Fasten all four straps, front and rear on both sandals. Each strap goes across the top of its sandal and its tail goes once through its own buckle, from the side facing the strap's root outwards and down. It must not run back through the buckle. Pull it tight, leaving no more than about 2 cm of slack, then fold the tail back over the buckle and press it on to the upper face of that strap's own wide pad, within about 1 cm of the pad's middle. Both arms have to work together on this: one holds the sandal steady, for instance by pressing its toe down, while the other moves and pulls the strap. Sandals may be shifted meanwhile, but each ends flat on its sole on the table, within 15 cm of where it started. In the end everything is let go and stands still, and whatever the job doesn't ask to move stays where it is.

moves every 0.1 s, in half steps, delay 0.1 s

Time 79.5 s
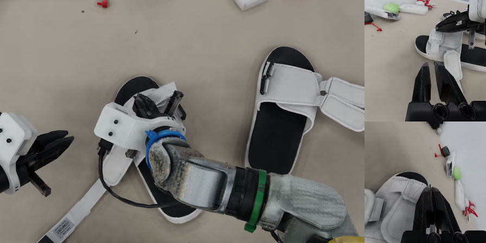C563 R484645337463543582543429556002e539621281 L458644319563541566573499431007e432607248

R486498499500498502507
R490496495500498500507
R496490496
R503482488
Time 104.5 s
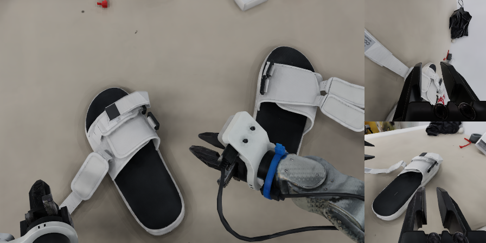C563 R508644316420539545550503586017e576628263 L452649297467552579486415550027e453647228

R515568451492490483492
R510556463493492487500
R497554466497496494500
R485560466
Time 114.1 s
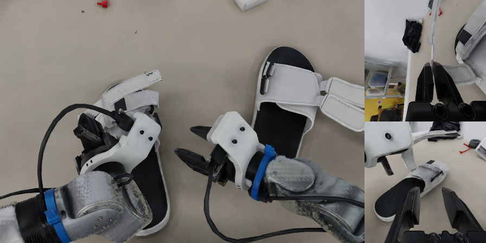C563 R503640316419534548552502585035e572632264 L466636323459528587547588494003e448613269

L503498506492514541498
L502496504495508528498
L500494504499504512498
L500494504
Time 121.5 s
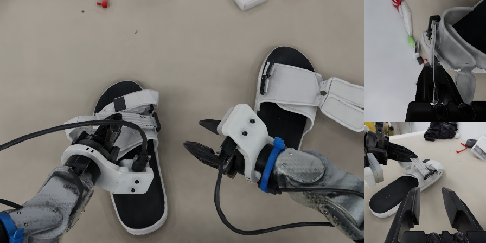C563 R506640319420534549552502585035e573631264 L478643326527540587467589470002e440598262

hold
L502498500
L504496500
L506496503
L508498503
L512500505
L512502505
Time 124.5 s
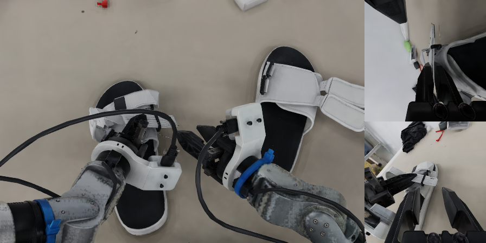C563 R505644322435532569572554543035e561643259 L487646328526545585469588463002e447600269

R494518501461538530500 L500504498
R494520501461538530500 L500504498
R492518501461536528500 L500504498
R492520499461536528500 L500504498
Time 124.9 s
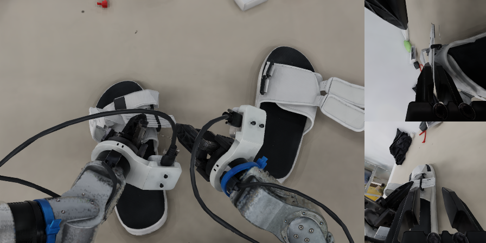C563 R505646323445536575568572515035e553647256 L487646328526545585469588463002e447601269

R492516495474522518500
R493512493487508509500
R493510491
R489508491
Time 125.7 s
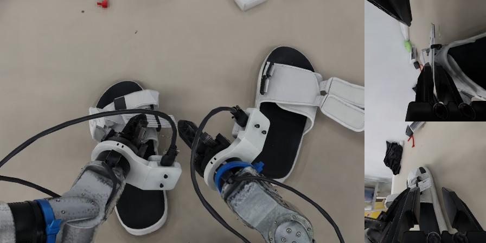C563 R505648323453542578558581492035e547649254 L487646328526545586469588463002e447601269

R494500495
hold
hold
hold
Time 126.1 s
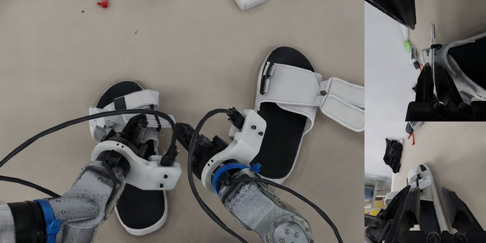C563 R504649323452542577559580492035e547649255 L487646328526545586469588463002e447601269

R489506511
R476512520
R480512518
R482512518
R484510523
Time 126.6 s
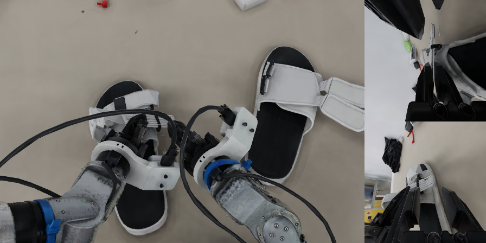C563 R501650324452543576559581492035e545648256 L487646328526545586469588463002e447601269

R484506521
R488506517
R490506517
R488504517
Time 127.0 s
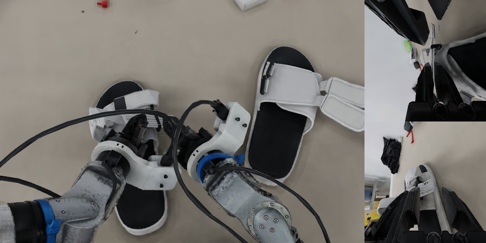C563 R499652328452543577559581491035e543647258 L487646328526545586469588463002e447601269

R490502515
R491502513502500498496
R490502515
R493500511
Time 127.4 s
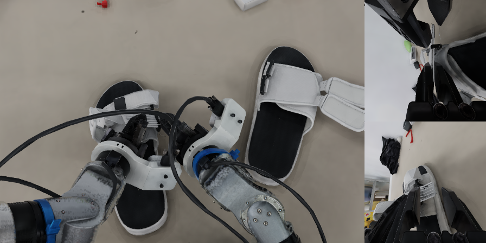C563 R498654329452543577559580491034e543646259 L487646328526545586469588463002e447601269

R493498507502500500489
R493498505502500500489
R496498504502498500483
R496498502502498498488
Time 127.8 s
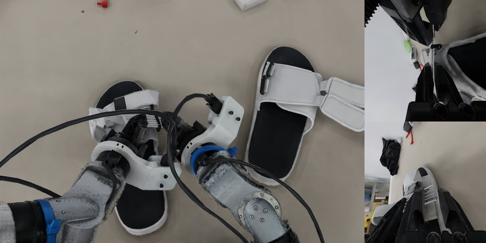C563 R498654331453543577558581491019e542646260 L487646328526545586469588464002e447601269

R494498499502498498494
R494496501
R496496502
R496496500
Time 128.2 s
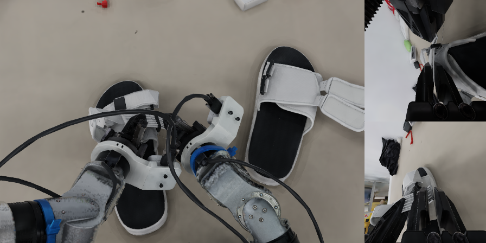C563 R498654331453543577559580491011e542646260 L487646328526545586469588464002e447601269

R498496500500498502490
R498496500500498502490
hold
R502506498
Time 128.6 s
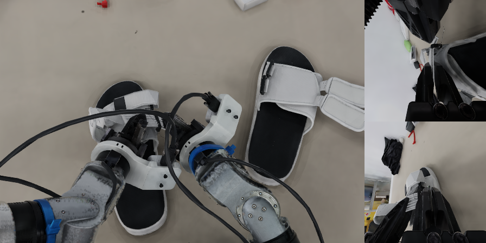C563 R497653331452541577559581494002e542646260 L487646328526545586469588464002e447601269

R502506500
R502506500
R504504500
R504504500
R504504500
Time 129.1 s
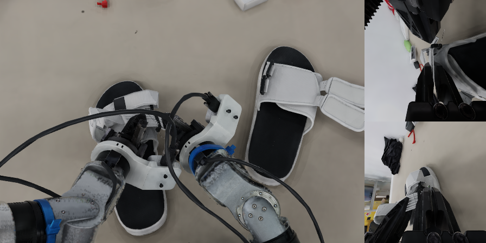C563 R497653331452542577558581493002e542646260 L487646328526545586469588463002e447601269

R504504500
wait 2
L500498500500500500514
L500496500500500502506
L497490494500500502506
L493488485
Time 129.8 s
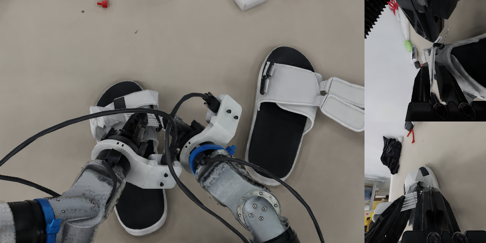C563 R497654331452542577559581493002e542646260 L487646328526544586469588464009e447600269

R498496502 L492482475498500496500
R498494502 L491478471499498494500
R498494502 L489476467495498485500
R498494502 L489472467494496477500
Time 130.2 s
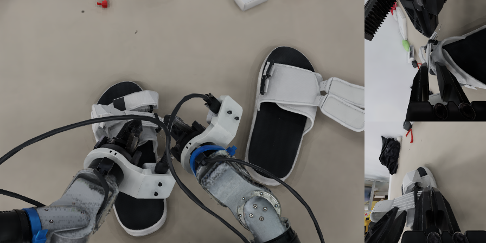C563 R497654331452543576559580492002e542646260 L484645323525548584470586459011e443598265

R498494502 L491472469489494465500
R498494502 L495476469486494456500
R498494502 L493486473483492448507
R498494502 L492490475480492442507
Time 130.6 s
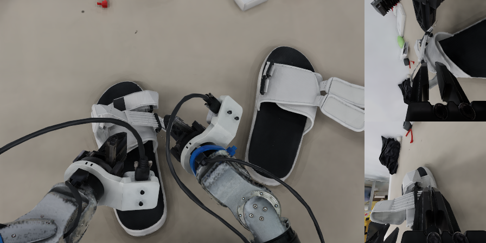C563 R497654331452543576559580492002e542646260 L480643316530551580490585449013e437596257

R498496500 L494490479478490440506
L491488485478488440500
L497492488473486443500
L499494494471482445500
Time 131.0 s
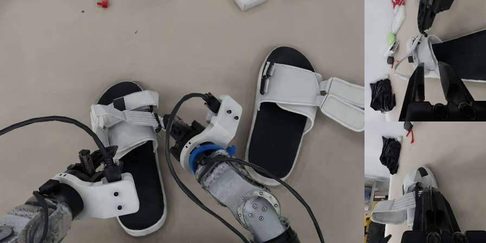C563 R497654331452543577559580492002e542646260 L477645311543553573522573435020e433597250

L504500498467480449500
L504504502465478450500
L507506507460478454500
L511508509458478456500
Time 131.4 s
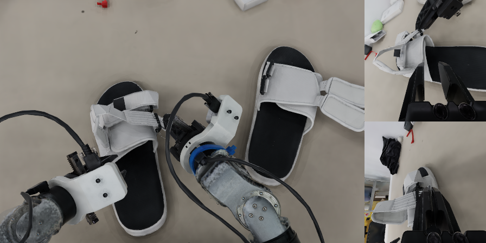C563 R497654331452543577559580492002e542646260 L478648309552555565547545424020e433599249

L509514511462478460500
L507520511465480464500
L503528510473482471500
L499532510478486478500
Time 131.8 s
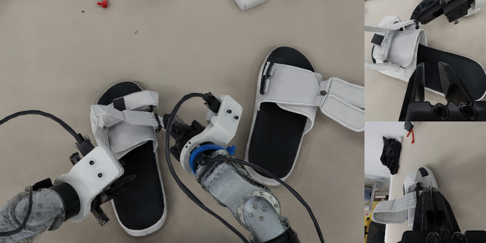C563 R497654331452543577559580492002e542646260 L480654309559559556561512422020e434602252

L493540509489488485500
L487546509497490492500
L482558502500494498500
L471580491495496506500
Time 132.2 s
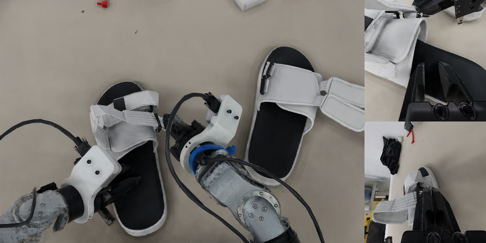C563 R497654331452542577559580492002e542646260 L482659310564552556565500424020e435607254

L469574485491496511500e501538494
L466568481484494517500e499522492
L466566477480492520500
L466568477478492522500
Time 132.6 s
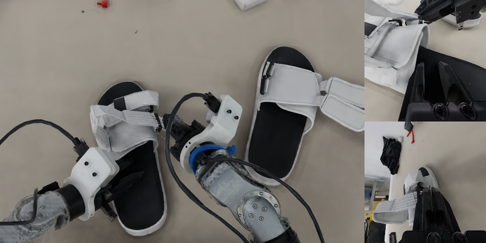C563 R497654331452542577559581492002e542646260 L482659312569544558564502423020e436612255

L466568477478490522500
L464568474476490520500
L464568474476490520500
L466568475478490520500
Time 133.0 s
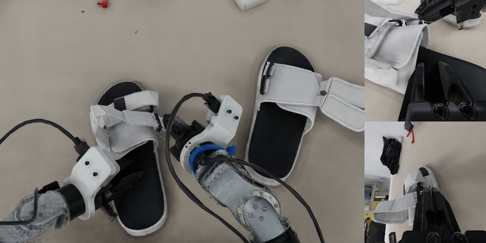C563 R497654331452542577559581492002e542646260 L482659312568544558564503423020e436612255

L466568475478490520500
R518502506 L466568475478490520500
R535504509 L464568474476492520500
R547500515 L464568474476492520500
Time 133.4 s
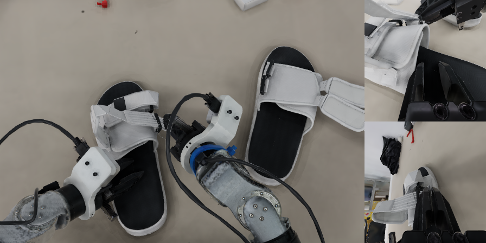C563 R497654331452543577559580492002e542646260 L482659313568544558564503423020e436612255

R555496517500504504499 L464568474476492520500
R553490517497502506499 L464568474476490520500
R554486519497502506499 L464568474476490520500
R554482521497502506499 L464568474476490520500
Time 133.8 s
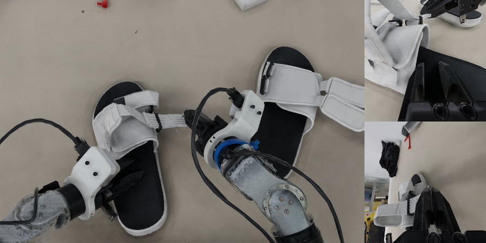C563 R507654334452543576558581491002e548645261 L483659313568544558564503423020e436612255

R548480521497502508499 L464568474478490520500
R533484515497502506499 L464568474478490520500
R533486515 L464568474476490520500
R533486515498504504499 L464568474476490520500
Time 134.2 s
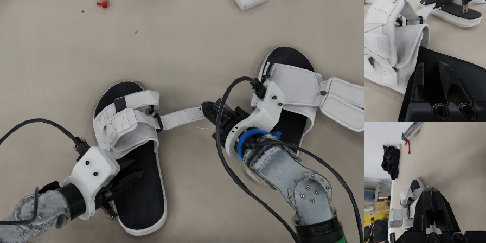C563 R513652336450543576556582490002e552644263 L483659313568544558564503423020e436612255

R533486515 L464568474476490520500
R527486513 L464568474476490520500
R521490510 L464568474476490520500
R519488510e493498505 L464568474476490520500
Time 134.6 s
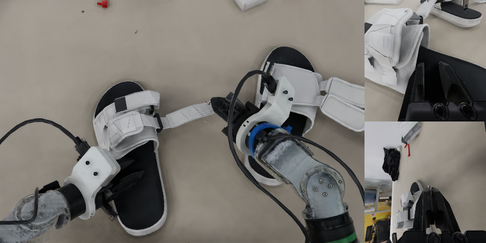C563 R516651337450543575555583490002e554643264 L483659313568544558564503423020e436612255

R521488512e493498505 L464568474478490520500
R525488512 L464568474478490520500
R527488513 L464568474478490520500
R523490510 L464568474476492520500
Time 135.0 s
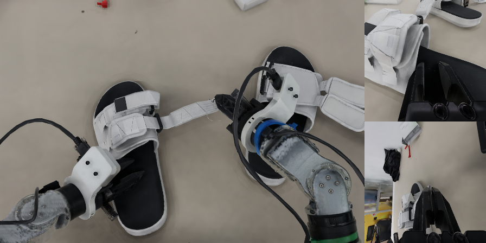C563 R518650338450543575555583489002e553642264 L483659313568544558564503423020e436612255

R515490508 L464568474476492520500
R509492507 L464568474476490520500
R509492507 L464568474478490520500
R509494507 L464568474478490520500
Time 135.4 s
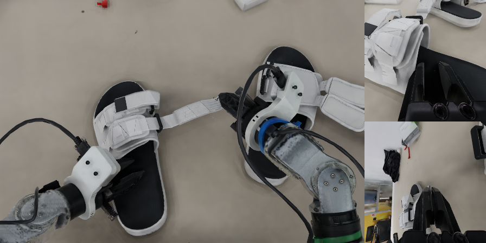C563 R519649338450543575555583489002e554642265 L483659313568544558564503423020e436612255

R509494507 L464568474478490520500
R508494505 L464568474476490520500
R508496505 L464568472476490520500
R508498503 L464568472476490520500
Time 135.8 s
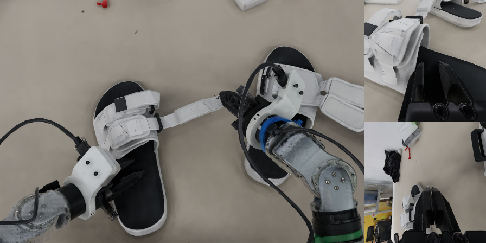C563 R520649339450543575555583489002e554642265 L483659313568544558564503423020e436612255

R506498503 L464568474476490520500
R504500502 L464568474476492520500
L464568474476492520500
L464568472478492518500
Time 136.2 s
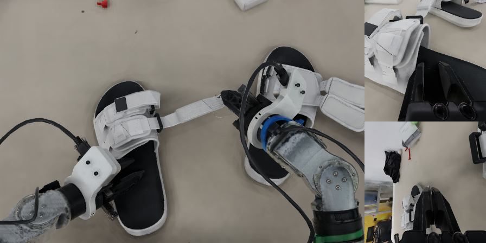C563 R520649339450543576555583489002e554642265 L483659313568544558564503423020e436612255

L464568472478490518500
L464568472478490520500
L464568472476492520500
L464568472476492520500
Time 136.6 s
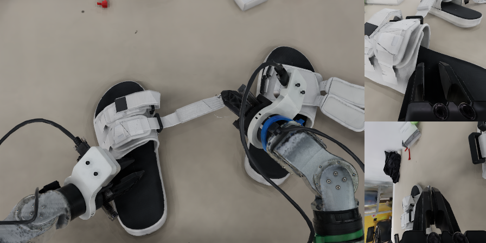C563 R520649339450543576555583489002e554642265 L483659313568544559564503423020e436612255

R506498503 L464568472476492520500
R510498503 L464568472476492520500
R510498503 L464568472476492520500
R510500501 L464568472476492520500
